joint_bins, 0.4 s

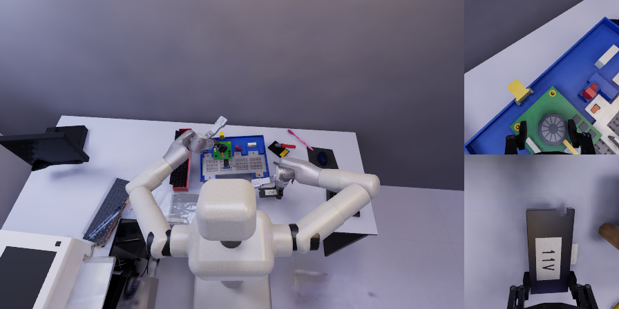R joints 96 57 -127 -114 27 45 39, 325 -252 39, 6 0 -100, 100 4 6, 52. L joints -65 32 70 -82 -77 55 12, 574 43 129, 48 -38 -79, -64 -77 -2, 58. Camera -182 1 1288, 51 -1 -86, -3 -100 0

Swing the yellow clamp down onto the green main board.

128 128 128 128 128 128 128 41 143 108 106 123 63 112 246 103
